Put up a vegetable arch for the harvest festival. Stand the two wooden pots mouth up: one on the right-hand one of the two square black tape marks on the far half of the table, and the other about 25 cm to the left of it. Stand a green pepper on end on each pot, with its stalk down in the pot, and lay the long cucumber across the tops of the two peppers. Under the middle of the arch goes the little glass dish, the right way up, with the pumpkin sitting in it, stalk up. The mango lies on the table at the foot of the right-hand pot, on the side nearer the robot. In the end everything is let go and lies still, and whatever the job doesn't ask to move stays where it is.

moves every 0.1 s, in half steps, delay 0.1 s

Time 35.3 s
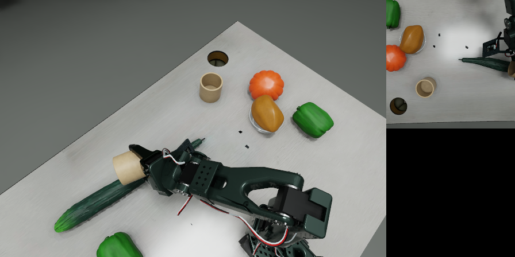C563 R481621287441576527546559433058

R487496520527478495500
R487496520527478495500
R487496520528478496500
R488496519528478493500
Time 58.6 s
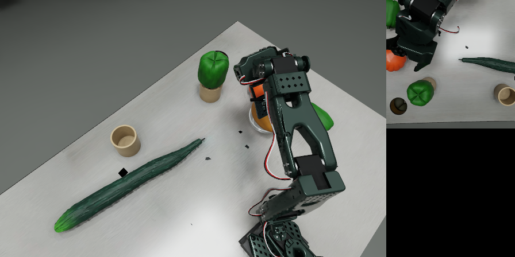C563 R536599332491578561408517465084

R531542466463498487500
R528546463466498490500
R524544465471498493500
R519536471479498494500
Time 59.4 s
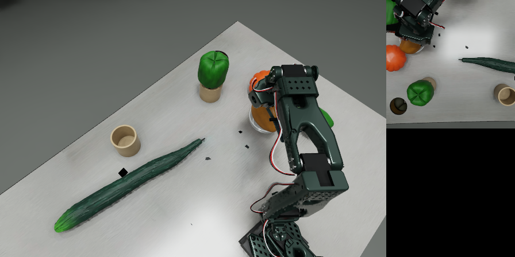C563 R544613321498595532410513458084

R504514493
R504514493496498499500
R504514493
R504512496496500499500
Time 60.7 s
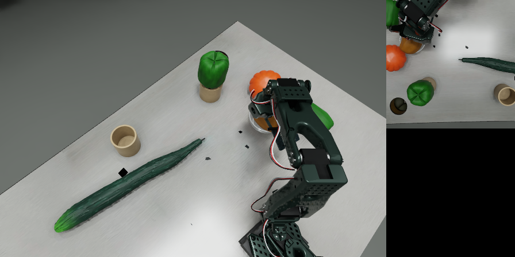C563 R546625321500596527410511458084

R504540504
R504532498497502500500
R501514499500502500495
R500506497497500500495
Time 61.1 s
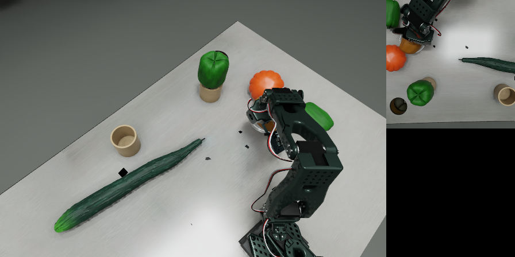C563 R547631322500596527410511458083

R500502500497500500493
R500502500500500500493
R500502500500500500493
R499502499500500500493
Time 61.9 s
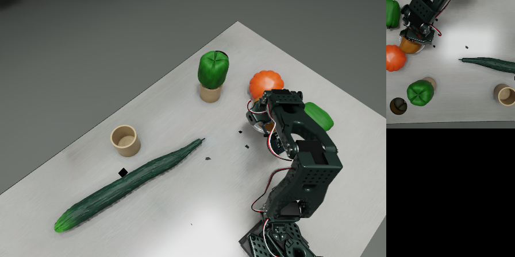C563 R547632321500597526410511459064

R500500500500500500493
R499500499500500500493
R500500500500500500493
R499500501500500500495
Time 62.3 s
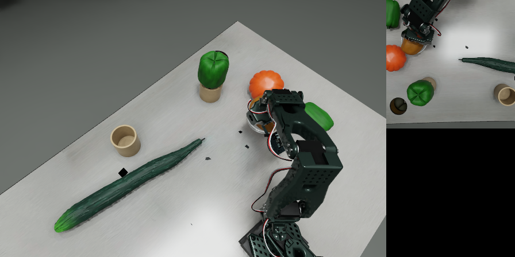C563 R547632321500596527410511459060

R499502499500500500495
R500480503503500500507
R500456508
R499444504
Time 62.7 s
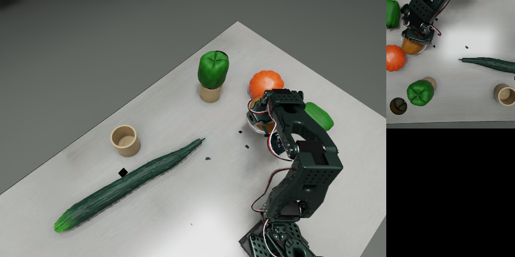C563 R547630321500597524410510458060

R499434504508500500500
R501460501
R502484504
R499496501
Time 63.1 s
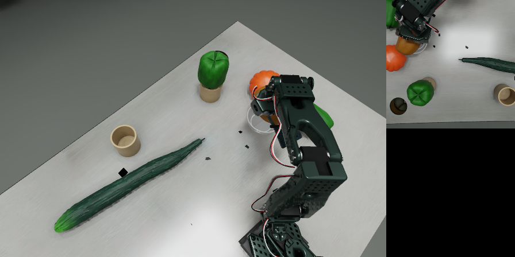C563 R547622322500596527410512459060

hold
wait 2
R470504500497498503500
R442514501497494506500
R443514499497492506500
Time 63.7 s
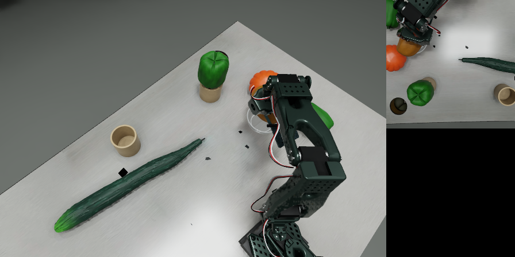C563 R542622322498596527410510457060

R448520498496494504500
R441524500497496506500
R441524500497496506500
R466514501
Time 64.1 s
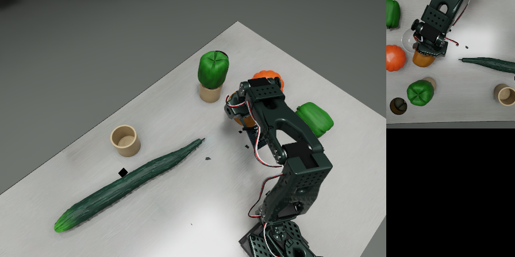C563 R531626321494597523411505455060

R483518506
R488526510503498503500
R488530508
R489524506
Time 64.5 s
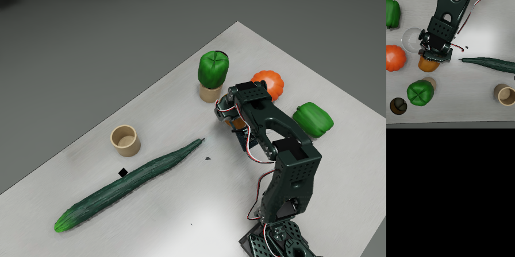C563 R528631322493597524411505454060

R492518506
R492514506
R493512507
R495514506
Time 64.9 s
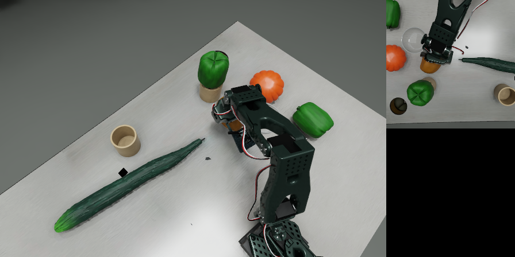C563 R527634323493597523411504454060

R495514506
R494512503
R494506503
R496504502
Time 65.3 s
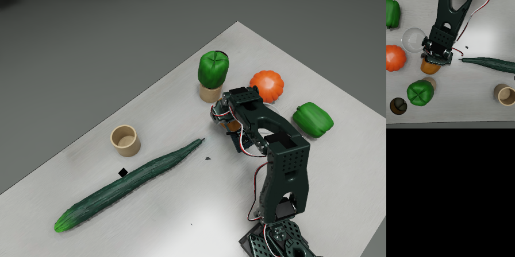C563 R527636324492597524411505454060

R497504500
hold
hold
hold
hold
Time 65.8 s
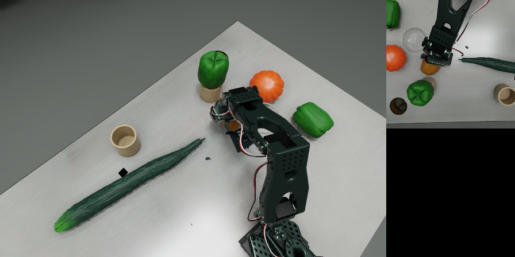C563 R526636324492597525411505454060

hold
hold
hold
R500502500500498500519
R500502500499498499519
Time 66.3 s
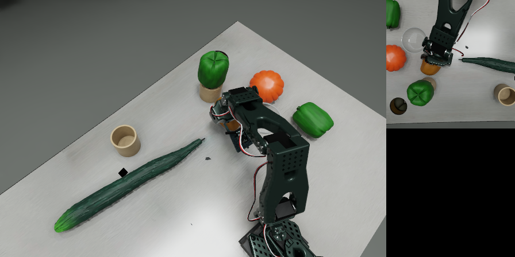C563 R526637324492597525412505453065

R500498500500500500513
R500494503
hold
hold
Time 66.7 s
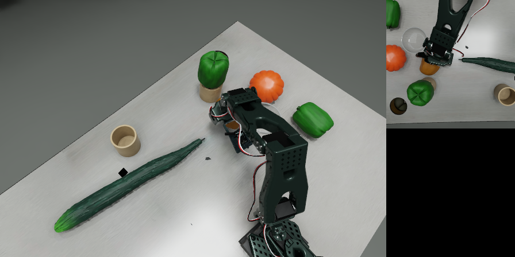C563 R526637324492597524412504453078

hold
R496498496500498500500
R490496493500496500500
R491464492
R495434490500496500500
R524420498503498497500
R550418502504498496500
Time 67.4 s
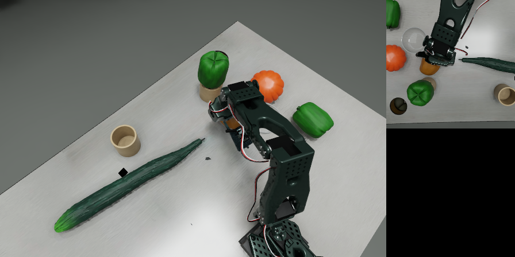C563 R526627322492597523414505449078

R568448506504500493500
R571484506500498492500
R574500500495498490500
R550500499497500494500
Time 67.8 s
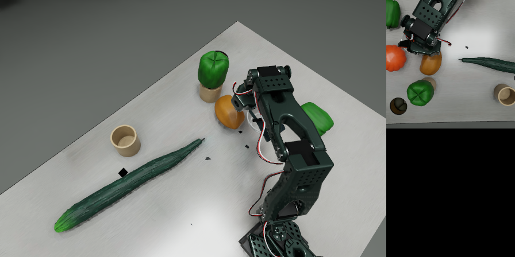C563 R540620323497597523415510448078

R548500495497500494507
R563498493498498493507
R575498490497500492505
R548498492
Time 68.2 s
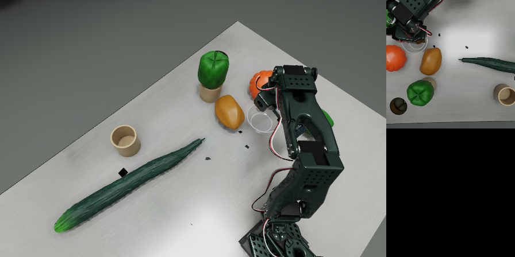C563 R552620323502597523417514446084

R546500485497500494500
R560500479495496493500
R564500478495500493500
R546500483
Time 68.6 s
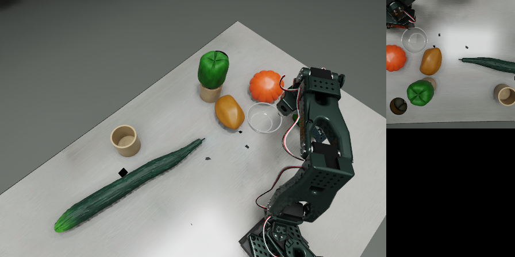C563 R563620320505598521419516444084

R536506484497500497500
R529512486
R526512489497500497500
R522510491
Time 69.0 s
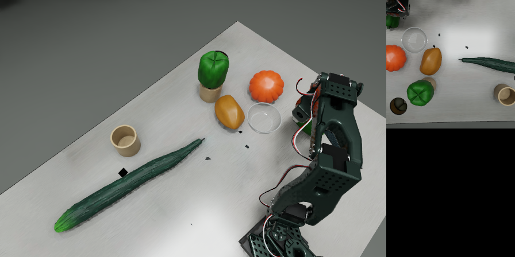C563 R569621317507598519420516443084

R518508492
R515506492499500499500
R514506494
R514508494
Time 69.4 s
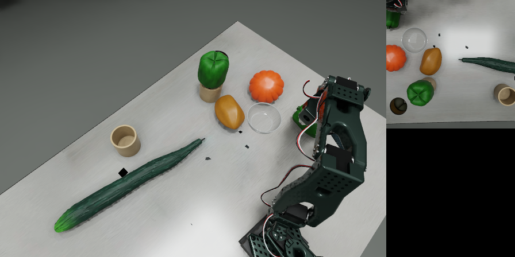C563 R572622316508598519420518443084

R515510492497500500500
R511508494
R506504497
hold
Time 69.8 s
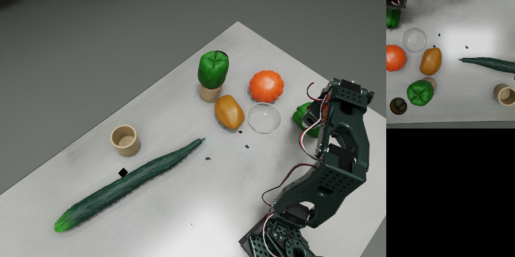C563 R573623315508598517420517442084

hold
hold
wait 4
R506524505
R509550511500502500500
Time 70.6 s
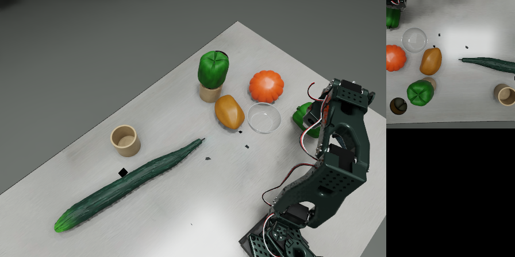C563 R574624316509598519420518442084

R507556507
R507550504
R507536504500502500500
R506524505
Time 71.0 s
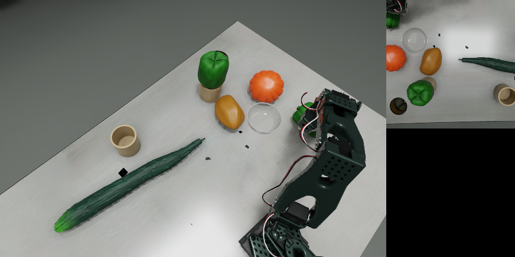C563 R576635318509598518419517443084

R503510506501502499495
R501502501501500499495
R503496503501500499493
R501498501501502499493
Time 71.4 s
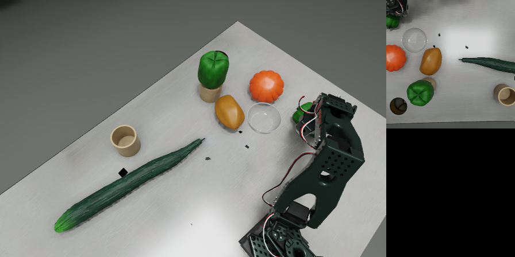C563 R576637318508598517419517443079

R501498501501502499493
R501498501501500499493
R500498500500500500493
R499500499500500500493
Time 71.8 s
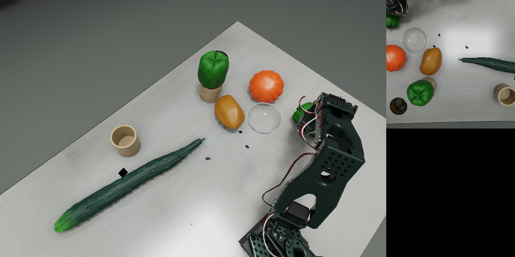C563 R577636318509598519419518444070

R499500499500500500493
R499502499499500501493
R497502500499500501493
R499502499499500501495
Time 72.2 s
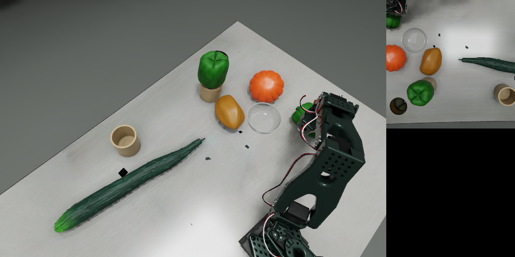C563 R577636318510598519419519444066

R500502500500500500495
R500482500500500500507
R499462501
R499446501
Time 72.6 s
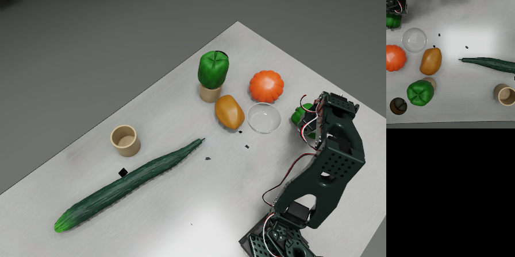C563 R576635317507599515419514443066

R503432506506500497500
R503454506507500495500
R503482506506500497500
R503494503
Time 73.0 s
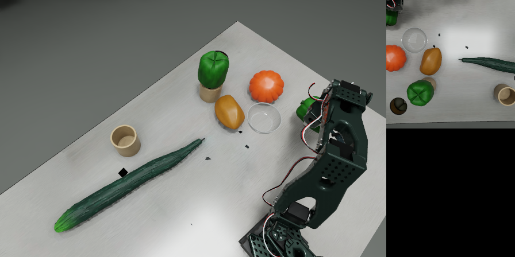C563 R576627317508598517419516443066

R500494503
R500492503
R503494503
R502494504
R501494501
R501496501
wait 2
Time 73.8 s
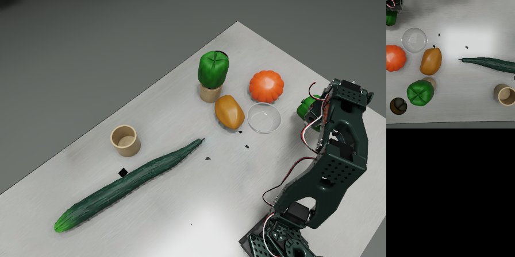C563 R577626318509598518419517444066

hold
R489498512504488496500
R478496526510476493500
R474490534512468490500
R475486536514466488500
R473480538515466487500
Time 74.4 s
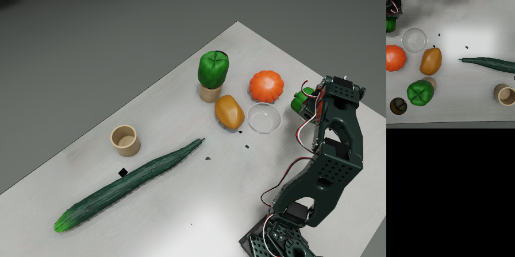C563 R573624323510596526433526431066

R473476535515468487500
R473470538518468487500
R470468538518468487500
R469466537518468487500
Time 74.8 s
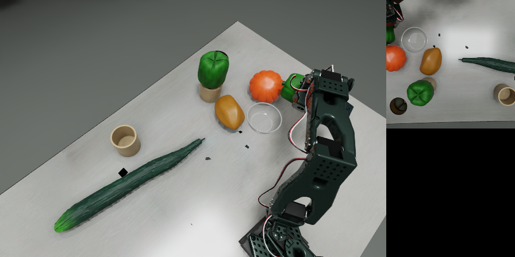C563 R567619330511592538454539420066

R469462534519468485500
R467460532519468485500
R465458533519470485500
R463460528521470486500
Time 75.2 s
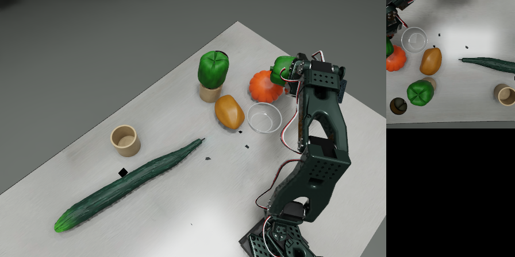C563 R560611337510585552478553418066

R460462526519470485500
R459460524521470484500
R457458523521470484500
R455460519521470484500
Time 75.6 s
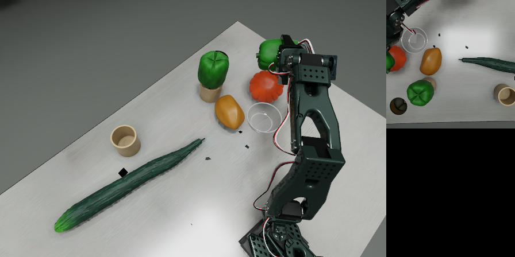C563 R552604342505576564502564423066

R455462519521470484500
R453466516521470484500
R452466513521472484500
R452468510519472485500
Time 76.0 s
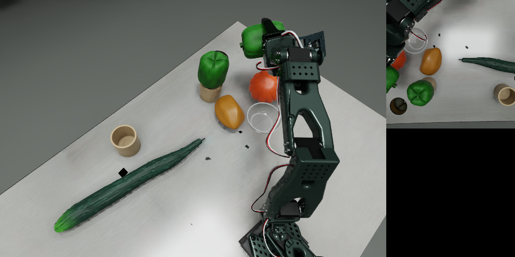C563 R543598345498567574526572435066

R452466510521472484500
R448470509521472484500
R448474506521472484500
R446484502519472482500
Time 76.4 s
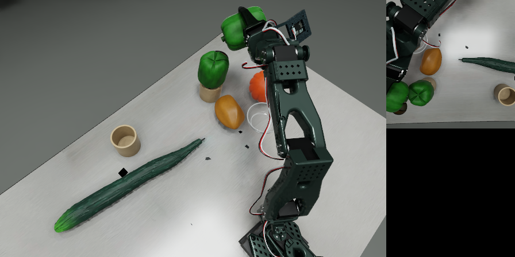C563 R533592347489557581547575453066

R445488501518472484500
R445490498518472484500
R445492498519472482500
R445498495519472482500
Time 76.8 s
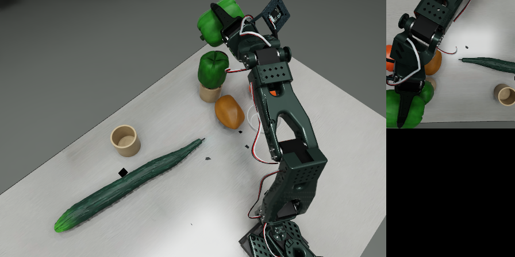C563 R521588347478547586564573476066

R442498492519472482500
R442504490516474482500
R440504488519474482500
R440514485518474481500
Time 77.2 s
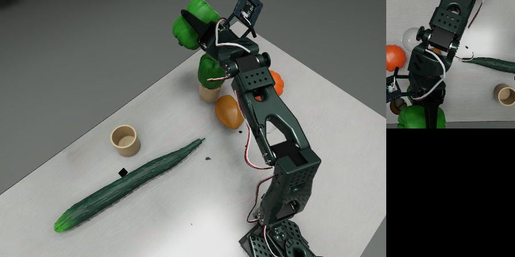C563 R509587345466537587575566501066

R441520484518474481500
R443528480518474481500
R442530477516474482500
R442532471516474482500
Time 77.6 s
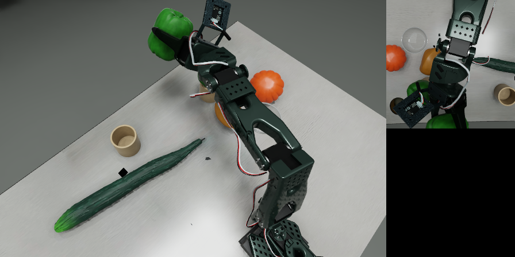C563 R497590341454530584580554525066

R445528468519474482500
R446532464519474482500
R449532461521476484500
R452536455522476482500
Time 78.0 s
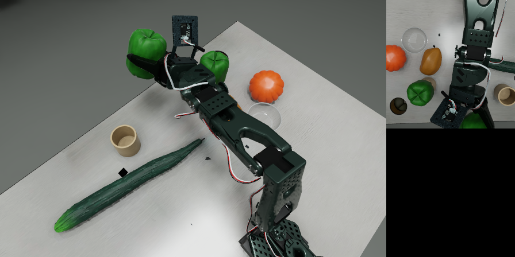C563 R486594334442522578579538548066

R453536454522476482500
R457540449521476484500
R462542446522476485500
R477530466514486491500
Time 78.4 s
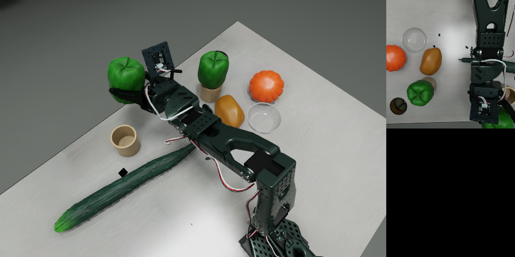C563 R477601324431515571572518566066

R483530468510488493500
R484530464514486491500
R483532462512486490500
R491524475507490493500
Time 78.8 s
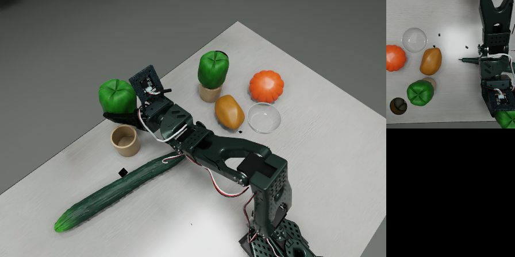C563 R473605318426513566567508574066

R494522480504494496500
R495522482506494497500
R496522483504494496500
R498522487501496496500
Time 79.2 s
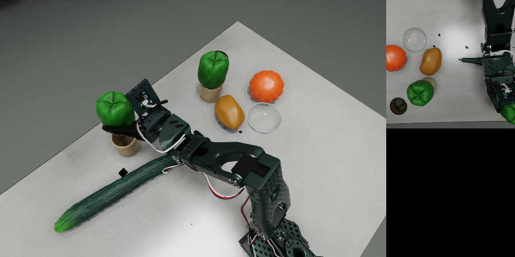C563 R473609315424512563564504576066

R497518486503496497500
R497518486504496498500
R498518487503496497500
R500516489501496496500
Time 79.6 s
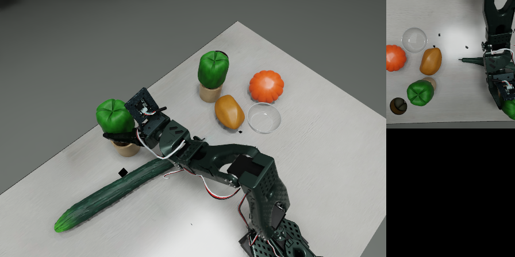C563 R472611313422511562563502578066

R500512492
R500508494
R500508497
R500508497
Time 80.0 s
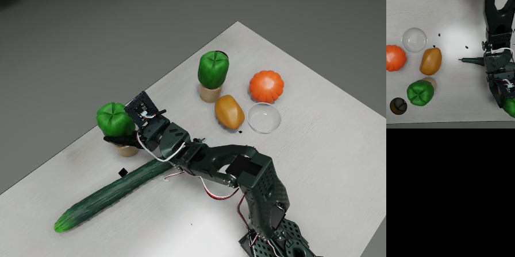C563 R472612312422512562562501578066

R501506496
R501504496
R500504497
hold
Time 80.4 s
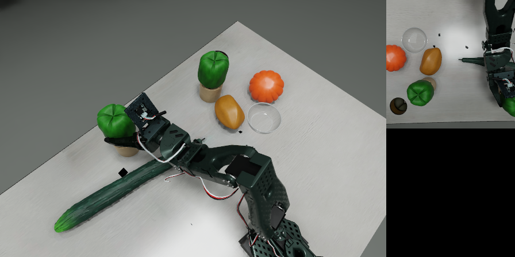C563 R472612312422512561562501579066

hold
R497504500501500501500
R496506499
R497510497
R497508500
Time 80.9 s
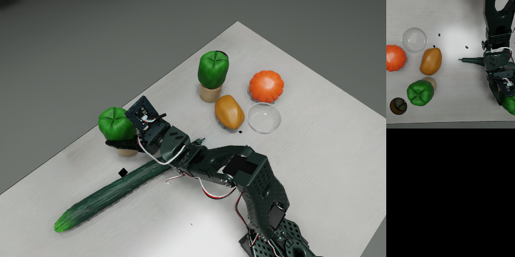C563 R472615311422513561561501579066

hold
R499504501
R499506501
R499506501
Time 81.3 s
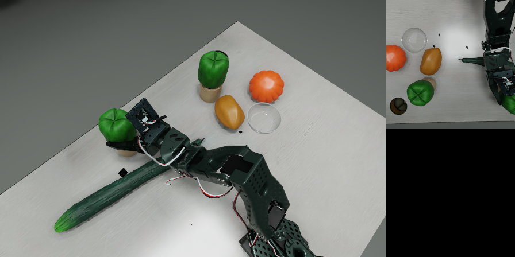C563 R472616311422512561561501579066

hold
hold
hold
hold
R500502500500500500519
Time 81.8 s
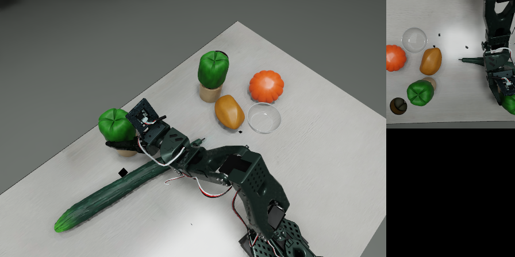C563 R471616312422511561561501579066

R500502500500500500519
R500500500500500500513
hold
hold
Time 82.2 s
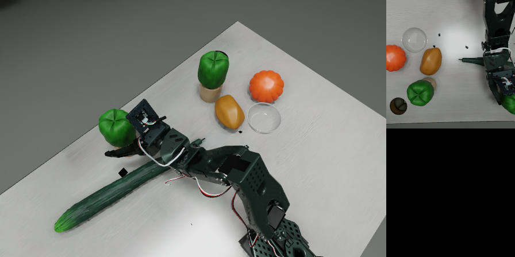C563 R472617312422512561561501579084

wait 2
R506498508500504500500
R513498518500506500500
R528474505500506500500
R541450488497506500500
R548458495483510501500
